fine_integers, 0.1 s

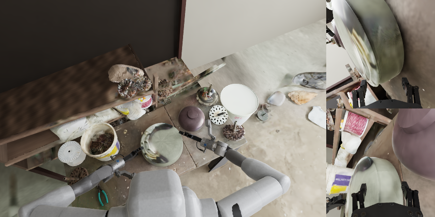R 464 -160 71, 57 75 -34, 19 -52 -83, 72. L 365 129 70, 55 -64 -53, -20 52 -83, 72. Camera 16 -21 1210, 49 -2 -87, -7 -100 -2
46407,-15975,7139,-19858,1617,-7632,7240,36453,12882,7049,-6274,23513,-12034,7240

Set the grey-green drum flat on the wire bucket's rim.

46229,-15717,7008,-19871,1608,-7630,7240,36500,12553,7056,-6266,23521,-12061,7231
